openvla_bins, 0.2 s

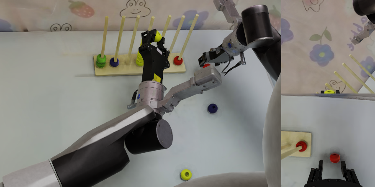R 206 -92 1017, -22 22 95, 97 -8 24, 42. L 38 -130 821, 10 -86 51, 61 46 65, 26. Camera 860, 16 -48 -86

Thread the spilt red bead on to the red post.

128 129 129 123 128 127 159 130 124 127 135 130 121 74
